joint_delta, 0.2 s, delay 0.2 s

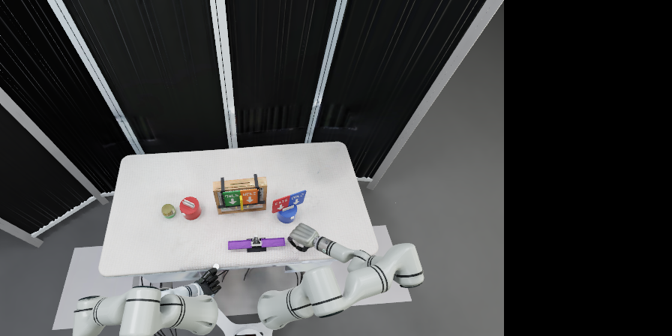R joints 14 -67 15 -93 -128 37 7, 261 -241 22, -34 33 -88, 70 71 0, 0, tips -12 101 98, -31 107 128, -29 87 77, -41 86 60, -60 81 54. L joints -4 -95 -13 -119 6 40 -38, 201 98 4, 91 -41 -1, 0 0 -100, 0, tips 13 98 101, 39 103 131, 36 84 80, 49 85 63, 64 81 53. Camera -121 -46 1233, 55 -2 -83, -6 -100 -1

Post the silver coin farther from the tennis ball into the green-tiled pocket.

Rt500500500i500500500l500500500 L484543489392473570501500l500500500
